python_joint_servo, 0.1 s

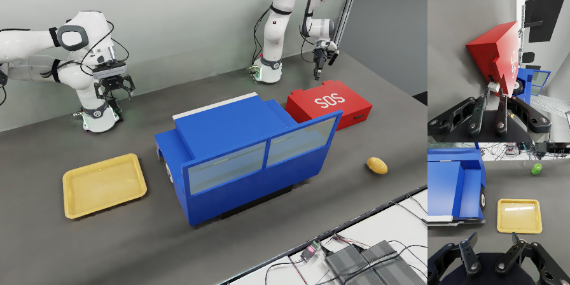R joints -99 79 141 -159 -57 91 69, 313 -417 334, 34 0 -94, 0 -100 0, 84. L joints 47 10 32 -158 -60 105 74, 230 701 108, 71 -56 -44, 41 -19 89, 26. Camera 1335 -459 1077, -64 29 -71, 41 91 0
right.servo_j([-1.723, 1.378, 2.457, -2.780, -0.994, 1.587, 1.203])
right.gripper.move(0.084)
left.servo_j([0.824, 0.174, 0.559, -2.751, -1.046, 1.827, 1.291])
left.gripper.move(0.026)

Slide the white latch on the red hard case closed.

right.gripper.move(0.085)
left.servo_j([0.865, 0.113, 0.618, -2.677, -0.911, 1.757, 1.174])
left.gripper.move(0.067)
